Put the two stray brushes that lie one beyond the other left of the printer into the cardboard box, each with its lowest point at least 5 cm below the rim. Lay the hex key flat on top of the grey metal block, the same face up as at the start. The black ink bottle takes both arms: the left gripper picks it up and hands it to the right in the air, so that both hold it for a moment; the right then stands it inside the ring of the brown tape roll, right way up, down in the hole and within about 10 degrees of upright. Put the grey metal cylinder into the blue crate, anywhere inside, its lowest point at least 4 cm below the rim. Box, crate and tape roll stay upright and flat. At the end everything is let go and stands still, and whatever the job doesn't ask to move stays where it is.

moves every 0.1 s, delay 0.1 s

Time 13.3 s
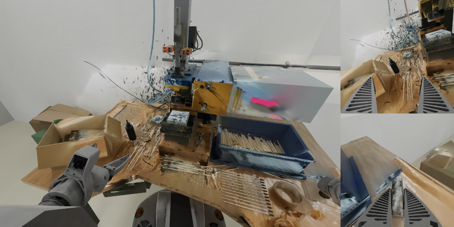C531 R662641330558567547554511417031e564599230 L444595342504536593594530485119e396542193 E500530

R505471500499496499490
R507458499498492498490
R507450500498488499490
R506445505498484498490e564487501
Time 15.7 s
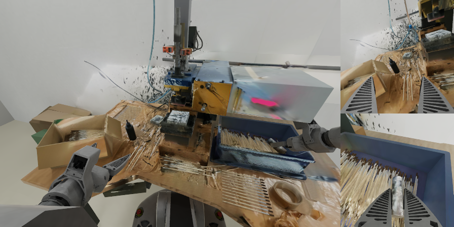C531 R634630380497576564600500505031e627560245 L444595342504536593594530485119e396542193 E500530

R497501501500500500520
R499499501500500500519
R500500500500500500505
hold
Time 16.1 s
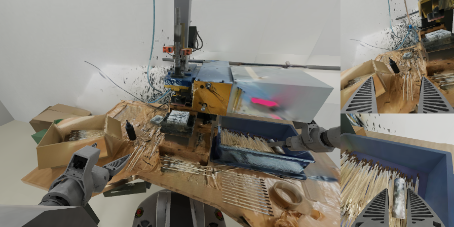C531 R633630380496576565600501505049e626561246 L444595342504536593594530485119e396542193 E500530

hold
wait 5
R500496498 L500501504499501500500
R500492497 L501501508498502500500
R499485491 L502501516495505501500
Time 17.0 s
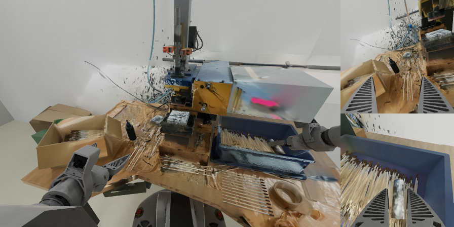C531 R634628380497576565600500505050e627561246 L444596343504537593594529484119e396543194 E500530

R499479486500500500500 L503501522494507502500
R497476475501501500500e498504479 L504500531492509502500
R495478466501501500500e496507471 L505499538491511502500
R491482454501502501500 L501497547490513504500
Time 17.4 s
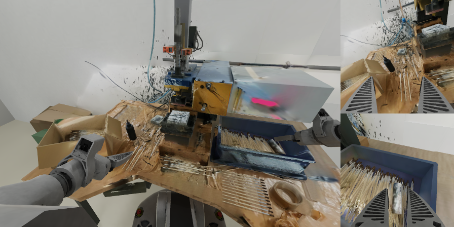C531 R635615375498574568600499504050e626561240 L446598351513548587592528471119e392551206 E500530

R489485446502502501500 L499496552489514505500
R485491439503502501500 L493493555489514505500e462465593
R484496436503503501500e478504427 L489493554489514505500e466434583
R484500438503503501500e474496425 L486495547490513505493
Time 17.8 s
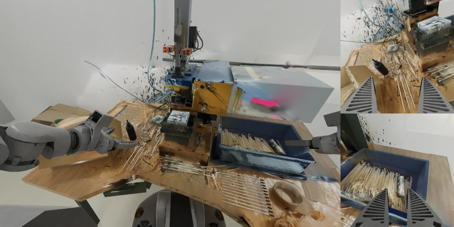C531 R631605356500569572600498501050e620566222 L447601369527564572583523448119e382550238 E500530

R482503441503502501500 L484495541491511505493
R484502451502502502500 L484494536492510504493
R488500461502502502500 L482491535493509504500
R493499475e478491466 L481489532495507503494e505476538
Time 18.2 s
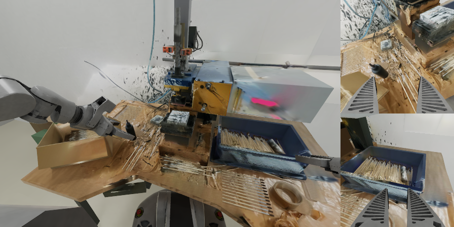C531 R624604336502566575600499498050e609565198 L444605381535576555572517432110e378527260 E500530

R494500483501501501500e484491476 L480479535497506503500e502504535
R496500492 L482475537498507502494e503516536
R498500497 L488476535497507500500e505516538
L491477534497506499493
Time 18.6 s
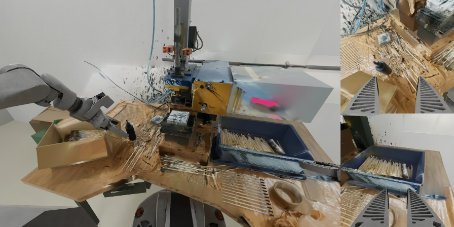C532 R623608330502565576600500497050e604567190 L437610387536582544564513424102e381529272 E500530

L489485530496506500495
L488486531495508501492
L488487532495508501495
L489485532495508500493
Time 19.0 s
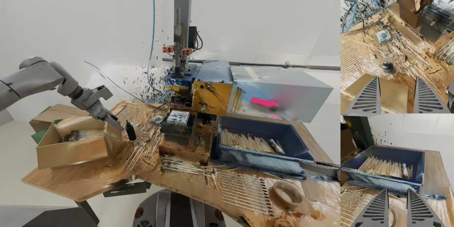C532 R623608330502565576600500497050e604567190 L431610396538587532556506418092e386530287 E500530

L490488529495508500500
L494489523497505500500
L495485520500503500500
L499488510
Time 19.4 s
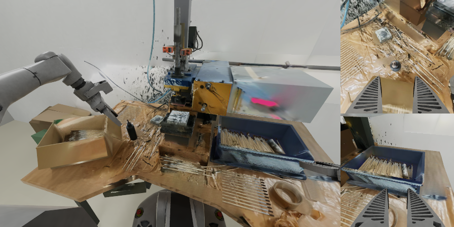C532 R623608330502565576600500497050e604567189 L427609404539590521549499413086e395525302 E500530

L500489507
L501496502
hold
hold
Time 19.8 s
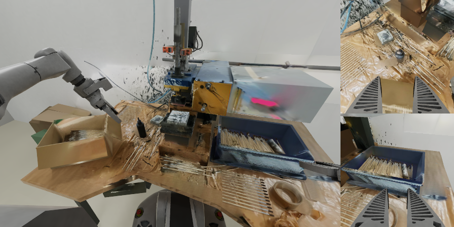C532 R623608330502565576600500497050e604567189 L427607407539589522548500412086e397522304 E500530

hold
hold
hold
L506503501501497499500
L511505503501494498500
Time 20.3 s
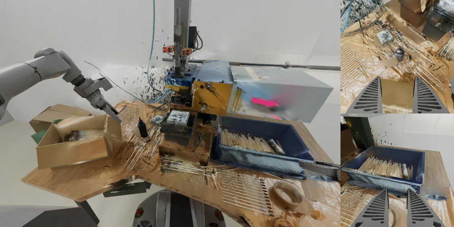C532 R623608330502565576600500497050e604567189 L428606407540589522548500412086e396522304 E500530

L518513505502488498500
L527518508503483497500
L532526505502481496500e493519490
L533529504502480496500e497525492
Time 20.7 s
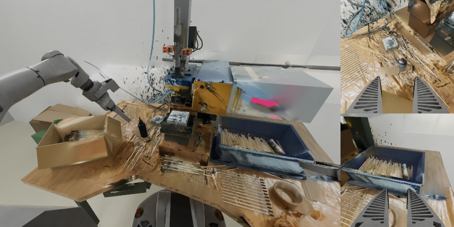C532 R623608330502565576600500497050e604567189 L438609411540585534563501423086e394527301 E500530

L528526506502483497500
L528532503500486498500
L522533504499492499492
L518533504499497499492
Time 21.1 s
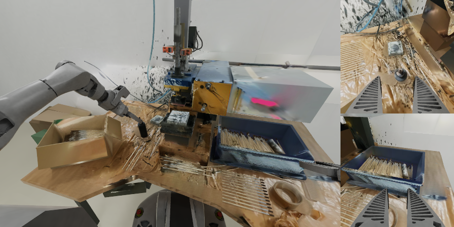C532 R623608330502565576600500497050e604567189 L449618415535582546579500439084e395537300 E500530

L511526510500499500492
L508522512
L505515510
L504509508
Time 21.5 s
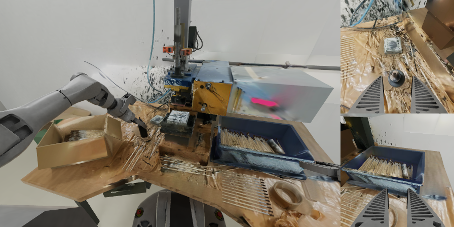C532 R623608330502565576600500497050e604567189 L454628418535582546580499440074e399543303 E500530

L501504504500500500460
L499501502500500500460
L498500502501500501460
L498500501501500501460
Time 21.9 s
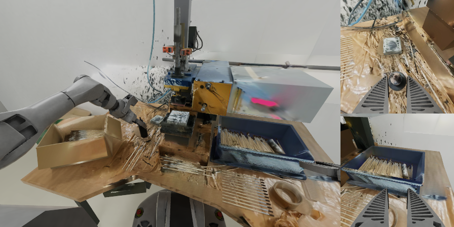C532 R623608330502565576600500497050e604567189 L455630419535582545580499440047e400543304 E500530

L498500501500500501460e499496500
L497500501500499501460e499495501
L496499501
L497500501
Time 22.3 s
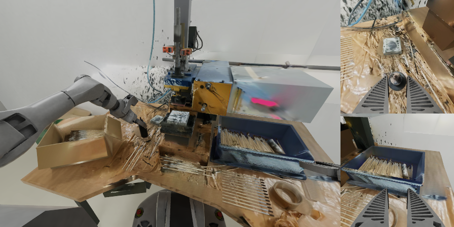C532 R623608330502565576600500497050e604567189 L455630419534582546580499440047e400543304 E500530

hold
hold
hold
hold
R496500500 L500496499
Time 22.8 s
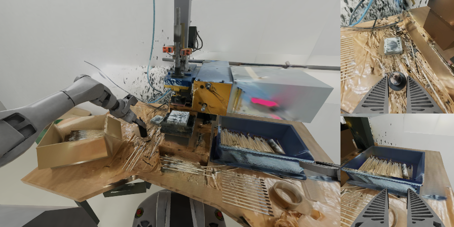C532 R623608330502565576600500497050e604567189 L455630419534582546580500441047e400542304 E500530

R493500499501499500500 L501491498
R486500498501498500500 L503483492500502500490
R479501497501497501500 L504477488
R470501496501496501505 L506471477500504499490
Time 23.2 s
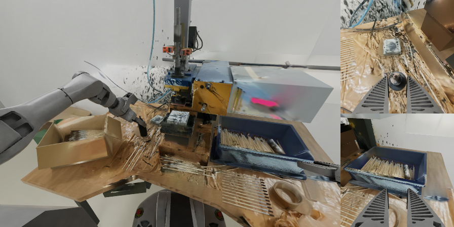C532 R619607330501564577600500499050e602566188 L456625417535582545580500440047e399541303 E500530

R464501495502495501505 L508469469500506500490
R458501494502494501507 L510469458500508501490
R455500494502494501505 L513468451500509501490
R453500494502493501506 L515475445499509501490e480478471
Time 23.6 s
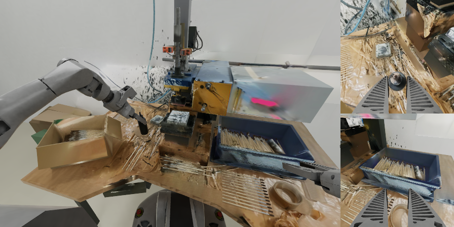C532 R605607329495561579600500507056e597565183 L460612404539581543574500433047e392536296 E500530

R453500494502493501500e487488484 L517480443499510501490e482477471
R453500493502493501505e487487485 L518481448501510501490
R454500493502494501500 L523486448501510501490
R454499493502494501506 L531497446500510501490
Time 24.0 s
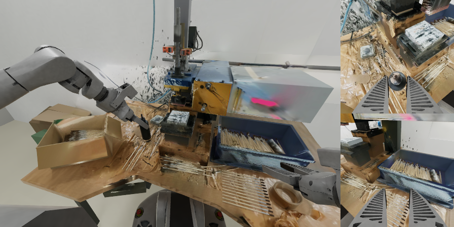C532 R586607327487559580599500516062e591562178 L469603382545581537564500423047e386530286 E500530

R455499493502494501505 L535503448500510501490
R456499494502494501506 L540509451499511501490
R455499494502493501500 L544511454499511501490
R454499494502493501505 L550512457500511500490e505508513
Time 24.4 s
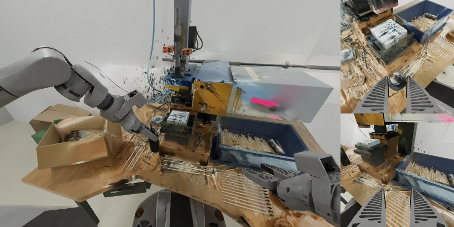C532 R568606325479556580597501525069e588558174 L483603362549582530552500415047e384530283 E500530

R454499494502493501500 L553513459500511499490e508510519
R454499494503493501506 L550509468501510499490
R454499494503493501505e508496502 L548509471501510499490
R454499493502493501506e512501506 L540508473500509500490
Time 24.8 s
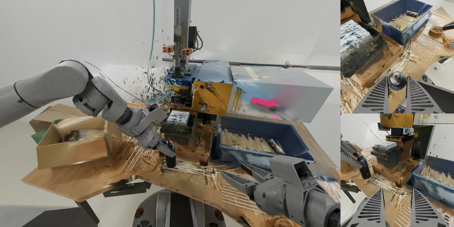C532 R549606323470553580594501535075e590555173 L501609347552582523540500408047e388534289 E500530

R455498495502493500500 L533506477500507500490e512501520
R458498496503494500505 L523504486501505500490e507492514
R461499496503494500500 L515496496502503499490
R468499497502495500500 L507496500
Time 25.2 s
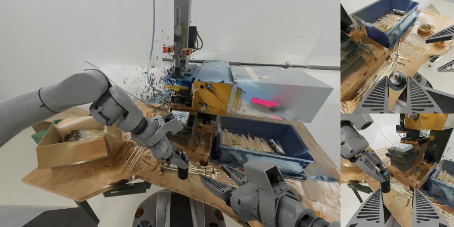C532 R531605321463550578591501542080e595556176 L512613338554582518532499405047e392537296 E500530

R475500499502496500500 L504498499
R484500500501497499500 L502499499e498485501
R490500500e511508513 L502500499e498482501
R496500501e509503509 L501494505
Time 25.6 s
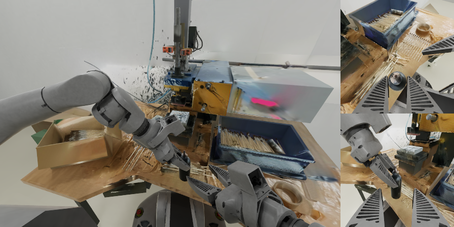C532 R522605320459549577588500547081e599561181 L513613337554582517531499405047e393535298 E500530

R497500500 L501496502
L501500498
hold
R500502499
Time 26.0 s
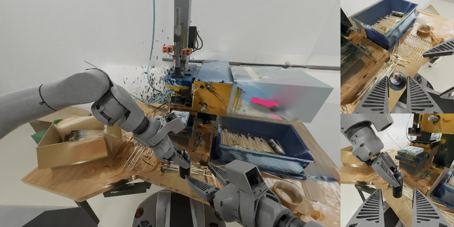C532 R522605321459548577588499547081e601562183 L513612338554582518531500405047e392533298 E500530

R500502499
hold
hold
hold
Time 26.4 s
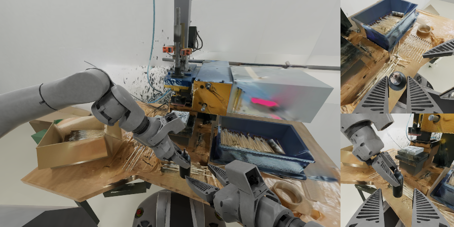C532 R522605321459549577588499547081e601563184 L514612338554582518531500405047e392532298 E500530

hold
R497504505
R495506510
R492511522e497536527
R488515531501500500500e493545537
R488514535
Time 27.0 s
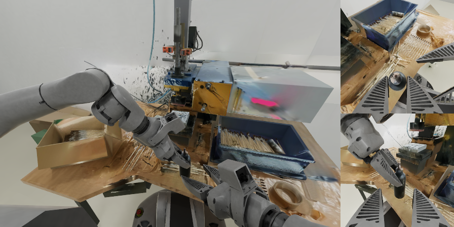C532 R518610324458550576588501548081e599572191 L514612338554582518531500405047e392532298 E500530

R489511534
R490509529502500500493
R492509526502500500493
R494507519501501500494
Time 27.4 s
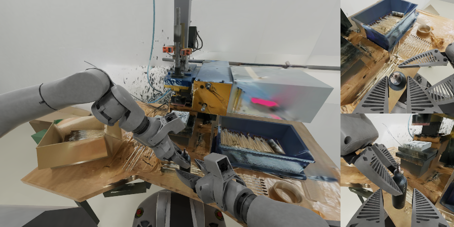C532 R513615335458549576588500548076e596585203 L514612338554582518531500405047e392532298 E500530

R496504513
R500500508501501500460
R502500504501500500460
R502499503501500500460
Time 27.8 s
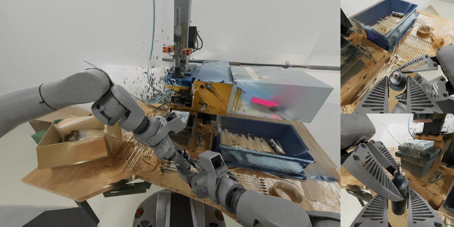C532 R511617339458549577588500548050e593589207 L514612338555582518531500405047e392532298 E500530

R501497503501500500460 L498501499
R501497503501501500460 L498501499
R502498503501501500460 L499501499
R502498503
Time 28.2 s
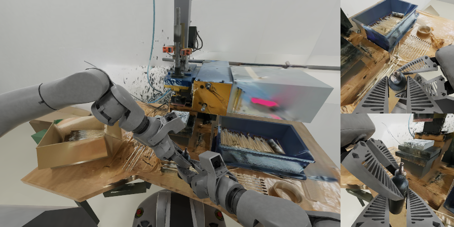C532 R511618339458549576588500548046e594589207 L514612338555582518532500405047e392532298 E500530

R502498502
R502498502
R502498502
R502498502
R502498503
R502498503
R501498502
R501498502
R502498502
R502498502
R501498502
R501498502
R502498502
R502498502
R501498502 L499501500500500500526
R501498502 L499501500500500500526
R502498502 L499501499500500500525
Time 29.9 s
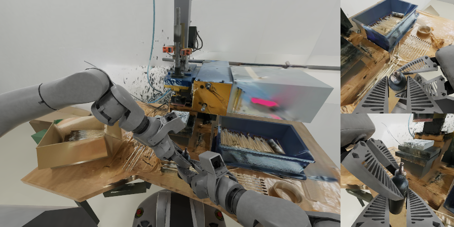C532 R511618339458549577588500548046e594589207 L514611339555582519532501405055e392532298 E500530

R502498502 L501502494498500500508
R502498502 L502502493498501500505
R502498503 L502502492
R502498503 L502502492
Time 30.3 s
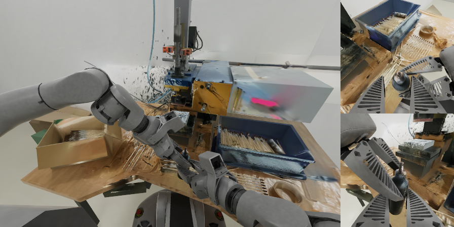C532 R511618339458549577588500548045e594589207 L513611341554582520533502406068e392532297 E500530

R502498502 L502502492
R502498502 L502502492
R502498503 L502502492
R502498503 L500496491
R502498502 L497490490
R502498502 L490477490
R502499502 L484468491
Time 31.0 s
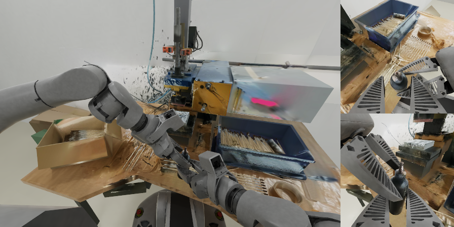C532 R511617339458548577588500548045e594589207 L512608339555582519532501405069e391529296 E500530

R506499501 L477471498498496502500e490469484
R507500498 L473476508499492503500e492470486
R515500493498501501490 L471491524499487504500
R522500490498503501490 L469509529496483505500
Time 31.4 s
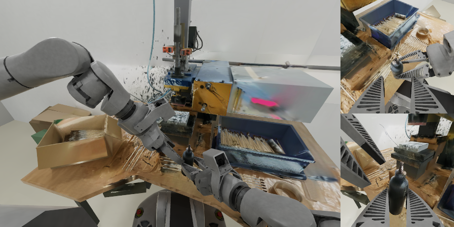C532 R516616341461547579589498546045e595587206 L504600337551584518538497407071e388520292 E500530

R532500487498504501490 L469522530494481506500
R539500484498504501490e517462465 L470526532494480507500
R547501482498505501490e515454460 L471527533494480507495
R550502480497505502490 L472526534495480506495
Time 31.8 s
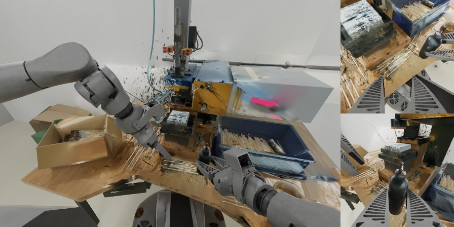C532 R533613340467546582592497538045e599577195 L491610347537590522561494421070e390520295 E500530

R553504479496506502490 L472527534495480506486
R556505480496507502490 L472528533494479506490e514495520
R557506482497508502490 L472528533494479507485e517492522
R558506484497508502490 L472522539495479507490
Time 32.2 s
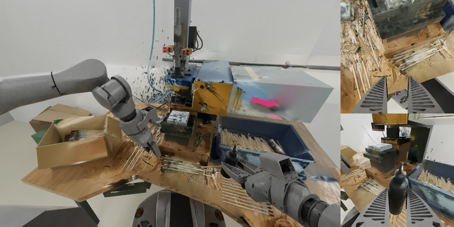C532 R556611335474546585595498530045e597561181 L478623358521596520581495442052e395521302 E500530

R558509485497508502490 L475521534496482506487
R559510486498508501490 L478522527496484505493
R559513486499508501490e473498487 L485516518497488503494e516492515
R559514487499508501490e472508492 L491511513498492502500e514487512
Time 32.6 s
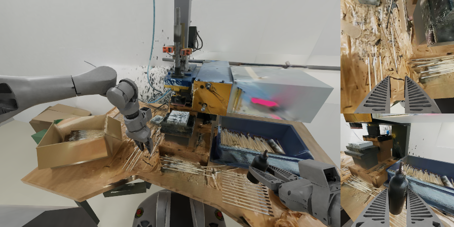C532 R580612330483547586598499520045e591553173 L468633369508598517593499463036e402520309 E500530

R557513490499508501490 L498496514501496501500
R552511493500507501490 L501495508
R540510494500506502490e487515503 L501498503
R532509495500505502490e486518504 L500500502e505486503
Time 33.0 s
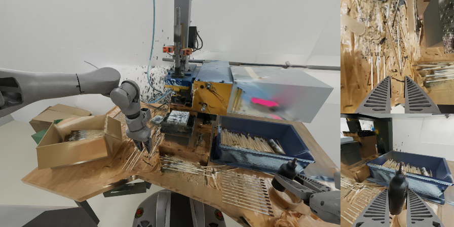C532 R603617326492548587599499510045e584556172 L467634371506598516594500467035e405517312 E500530

R521507496500503501490 L500500502e506482503
R514506497 L503492510
R505503499 L500498504
Re494507502 L497503499
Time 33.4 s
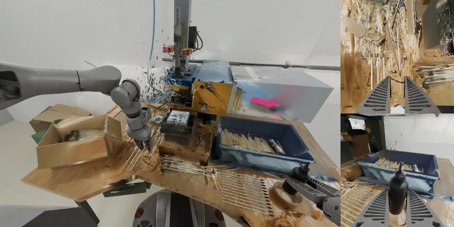C532 R611619324495548588600499506045e581560173 L468633372506598517595500468035e406513312 E500530

R496500500e494506501 L498503499
R497501499
R497501499
R497502499
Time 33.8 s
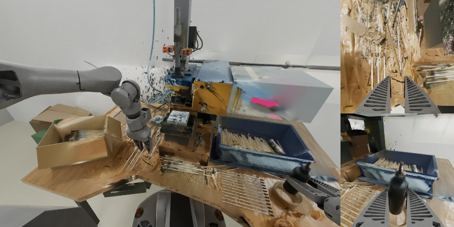C532 R612619324495547588600499506045e580561173 L467634372506598517595500468035e406513313 E500530

R497502499
R498501500
hold
hold
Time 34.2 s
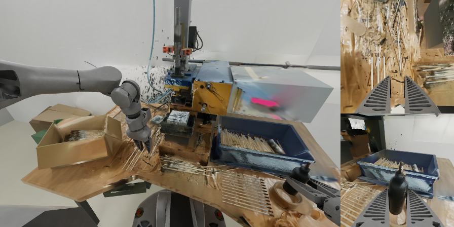C532 R611619324495548588600499506045e580561173 L467634372506598517595500468035e407513313 E500530

hold
R499503500500501498490
R499507500500501496490
R501515500500501493490
R502520500500501492490e487509502
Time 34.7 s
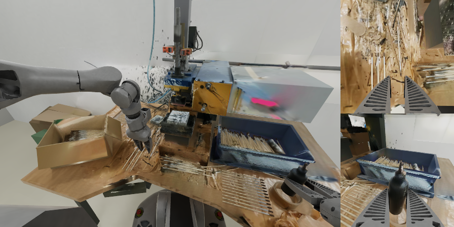C532 R610622324497548587600496506045e579562173 L467634372506598517595500468035e407513313 E500530

R503523500500501495490e487513505
R504522502
R503519501
R502516501
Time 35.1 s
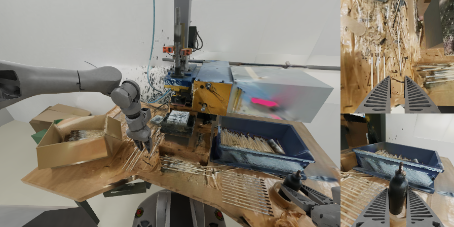C532 R611631324500549587599490505045e575565175 L467634372506598517595500468035e407513313 E500530

R501509501
R500505501
R500502501501500500514
R500501501501500500510
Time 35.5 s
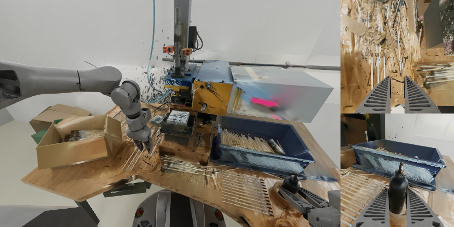C532 R611635324500549587599491505045e575567176 L467634372506598517595500468035e407513313 E500530

R501500500500500500509
R501500500
hold
hold
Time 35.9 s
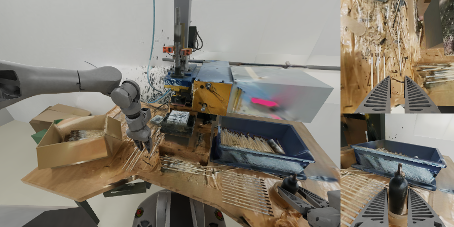C532 R611635324500549587599491505053e574567176 L467634372506598517595500468035e407513313 E500530

hold
R501500500500500499522
R500500500500500500522
R500500500500500500512
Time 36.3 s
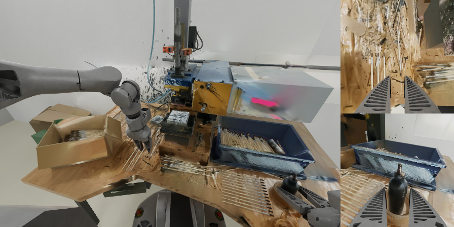C532 R611635324500549587599491505067e575567176 L467634372506598517595500468035e407513313 E500530

hold
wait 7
R500499497
R500497494
R501492486
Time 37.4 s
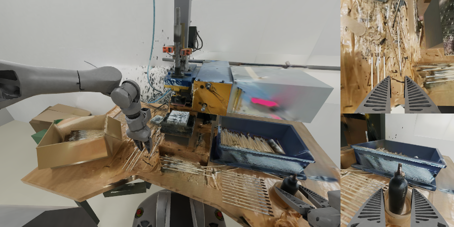C532 R611635324500549587599490505073e574566175 L467634372506598517595500468035e407513313 E500530

R500488479
R500484469
R500481461e470472483
R501478454e461469484
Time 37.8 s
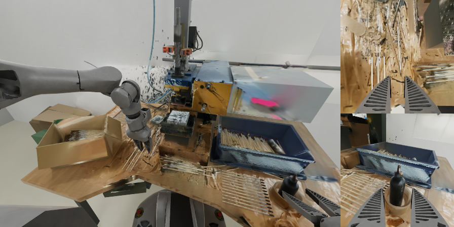C532 R611629315500548588599490505073e570559170 L467634372506598517595500468035e407513313 E500530

R502476451
R502478454
R502481459e464476496
R502487470e468491501
